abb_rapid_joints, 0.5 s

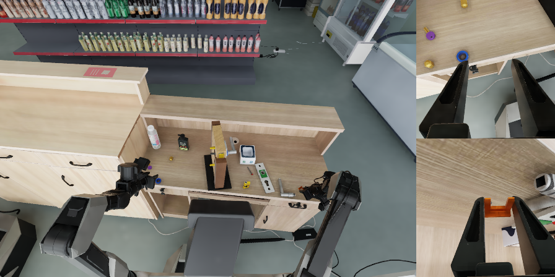R joints -31 138 -75 1 29 122, 406 -501 46, 46 22 -86, -51 86 -5, 24. L joints -7 91 -38 -21 -7 9, 368 265 262, 75 -23 -62, -30 -95 -2, 38. Camera -59 5 1013, 65 1 -76, 1 -100 0
T_ROB_R: MoveAbsJ [-31.2,138.0,-74.7,1.3,29.1,122.0], vmax, fine, tool0;
T_ROB_R: g_MoveTo 24.2;
T_ROB_L: MoveAbsJ [-6.8,90.9,-37.6,-21.5,-6.5,8.9], vmax, fine, tool0;
T_ROB_L: g_MoveTo 38.3;

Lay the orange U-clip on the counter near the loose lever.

T_ROB_R: MoveAbsJ [-32.7,140.5,-78.0,3.1,28.1,126.1], vmax, fine, tool0;
T_ROB_R: g_MoveTo 0.0;
T_ROB_L: g_MoveTo 38.9;
